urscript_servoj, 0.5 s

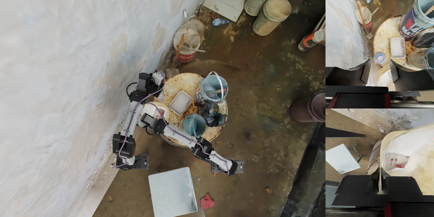R joints 63 147 129 -52 -3 -20, 251 176 115, 11 34 -93, 99 -12 7, 3. L joints -11 109 90 -27 23 18, 478 160 270, 56 -51 -65, -65 -76 4, 60. Camera 137 113 1317, 19 1 -98, 4 -100 0
servoj([1.0967, 2.5613, 2.2525, -0.9009, -0.0546, -0.3520]) # right
rq_move(245) # right
servoj([-0.1940, 1.8953, 1.5756, -0.4656, 0.4033, 0.3228]) # left
rq_move(79) # left

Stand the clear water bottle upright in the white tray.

servoj([1.0821, 2.5899, 2.2189, -0.8779, -0.0738, -0.3657]) # right
rq_move(255) # right
servoj([-0.1729, 1.9012, 1.6283, -0.5059, 0.5257, 0.4407]) # left
rq_move(78) # left
